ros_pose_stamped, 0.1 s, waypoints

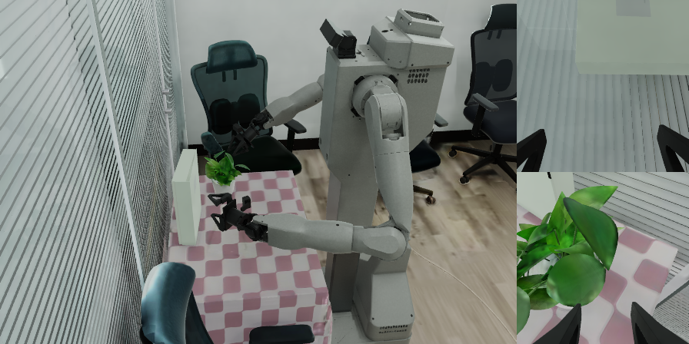R 483 -368 168, 75 42 -51, 52 -85 5, 40. L 584 192 290, 71 -71 -4, -5 1 -100, 89. Camera 564 1581 1384, -9 -82 -56, -99 11 0
right_pose: {position: {x: 0.4828, y: -0.3684, z: 0.1684}, orientation: {x: -0.834, y: -0.244, z: -0.481, w: 0.114}}
right_gripper: {position: 0.0396}
left_pose: {position: {x: 0.5844, y: 0.1923, z: 0.2897}, orientation: {x: -0.285, y: 0.662, z: -0.643, w: 0.257}}
left_gripper: {position: 0.0886}

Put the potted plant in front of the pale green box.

right_pose: {position: {x: 0.4865, y: -0.3685, z: 0.1490}, orientation: {x: -0.853, y: -0.206, z: -0.461, w: 0.135}}
right_gripper: {position: 0.0407}
left_pose: {position: {x: 0.5845, y: 0.1924, z: 0.2897}, orientation: {x: -0.284, y: 0.661, z: -0.645, w: 0.258}}
left_gripper: {position: 0.0900}
